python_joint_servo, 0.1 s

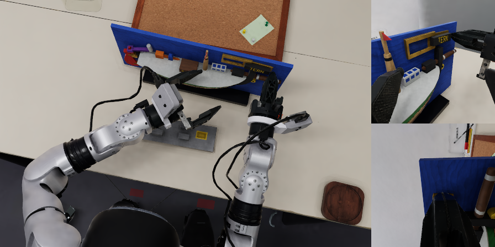R joints -27 -5 -7 -8 94 -2 -25, 419 -169 179, 100 -4 1, 1 2 -100, 0. L joints -48 37 -48 -4 -53 4 1, 363 -42 178, 63 -78 -1, -78 -63 0, 81. Camera 82 -54 940, 26 5 -96, 20 -98 0
right.servo_j([-0.471, -0.088, -0.122, -0.143, 1.643, -0.036, -0.428])
right.gripper.move(0.000)
left.servo_j([-0.838, 0.650, -0.840, -0.076, -0.923, 0.065, 0.021])
left.gripper.move(0.081)

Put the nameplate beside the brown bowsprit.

right.servo_j([-0.472, -0.089, -0.130, -0.143, 1.622, -0.034, -0.432])
